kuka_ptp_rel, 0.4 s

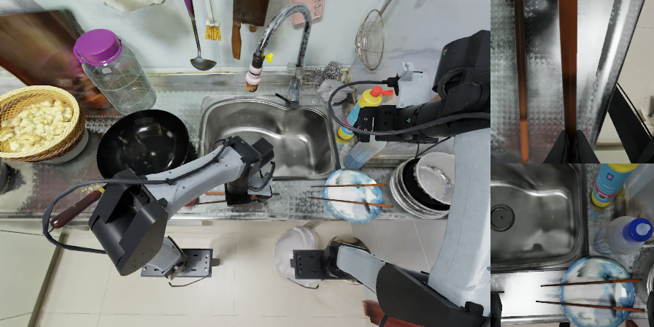R joints -13 77 99 -84 -6 -10, 275 -277 309, 48 0 -88, -2 -100 -1, 98. L joints -44 97 66 -69 0 38, 181 54 67, -12 12 -99, -98 -14 11, 6. Camera 4 8 709, 42 2 -91, 1 -100 -2

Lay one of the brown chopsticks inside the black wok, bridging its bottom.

R: GRIP(98.2)
L: PTP_REL {A1 9.05, A2 1.75, A3 5.81, A4 -7.38, A5 -0.15, A6 6.93}
L: GRIP(0.0)
